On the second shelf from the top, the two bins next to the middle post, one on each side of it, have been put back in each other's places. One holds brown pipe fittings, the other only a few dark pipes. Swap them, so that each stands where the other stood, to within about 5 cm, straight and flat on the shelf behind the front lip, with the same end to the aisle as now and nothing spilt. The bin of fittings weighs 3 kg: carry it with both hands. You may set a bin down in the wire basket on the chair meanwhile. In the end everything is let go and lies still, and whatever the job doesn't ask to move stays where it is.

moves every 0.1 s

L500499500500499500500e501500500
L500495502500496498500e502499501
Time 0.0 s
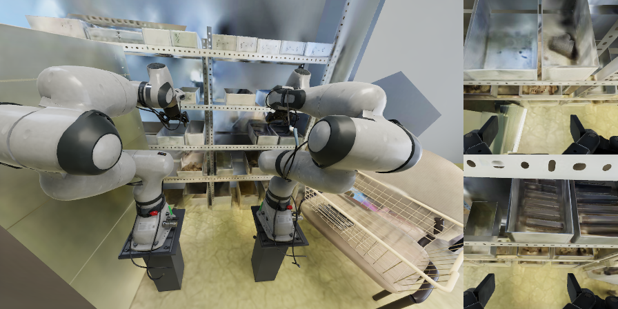C530 R574575480496585552599498511089e575533327 L426579465498588548600497509089e422531314

L500488504501492496500e504497503
L500480507502486493500e508495505
L501470510502480490500e511493508
L501462512503475487500e515490511
L503457513502472485500e518487514
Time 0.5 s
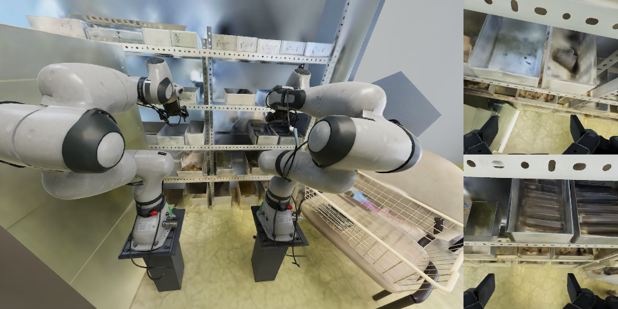C530 R574575480496585552599498511089e575533327 L426571468497586552595487527089e423530315

L505454514502469483500e521486517
L507451514501466481500e522484519
L508449515502464480500e523483521
L509448516502464479500e522483523
L510448516502463478500e522483524
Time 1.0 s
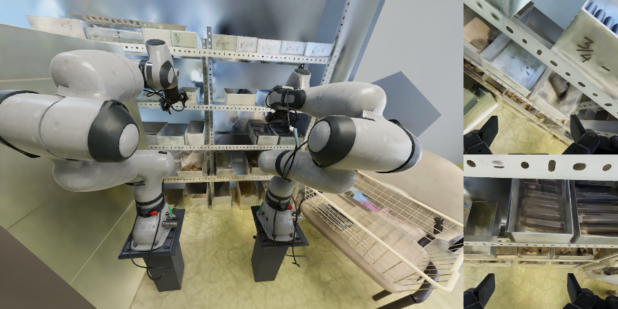C530 R574575480496585552599498511089e575533327 L427554472495583555571465560089e429527319

L511448516502464477500e521483525
L511449515502464477500e520483526
L512451515502466477500e518484525
L512454514502468478500e517485525
L512457513502470479500e515486524
